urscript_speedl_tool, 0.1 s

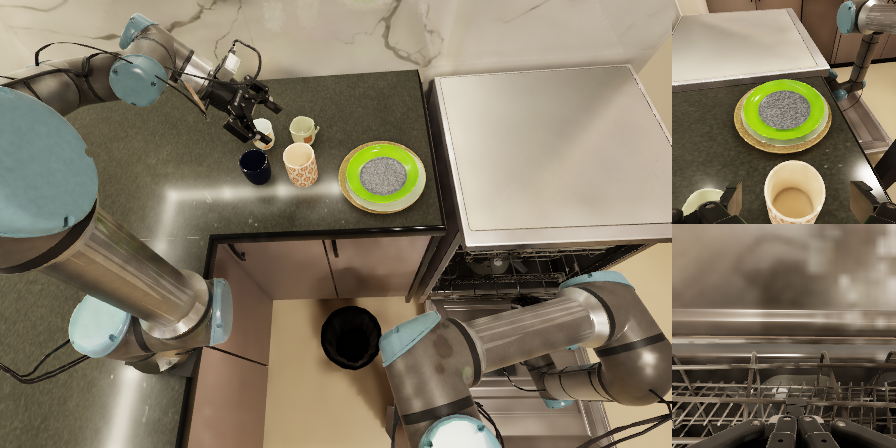R 587 1333 339, -1 81 59, -100 0 -1, 0. L -185 617 562, 69 72 -12, -17 0 -98, 87. Camera 1662, -6 89 44, 100 7 0

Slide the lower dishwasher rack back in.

speedl(in_tool([-0.046, 0.000, 0.033, 0.00, 0.00, 0.00]), a=5) # right
rq_move(255) # right
speedl(in_tool([0.000, 0.000, 0.000, 0.00, 0.00, 0.00]), a=5) # left
rq_move(0) # left
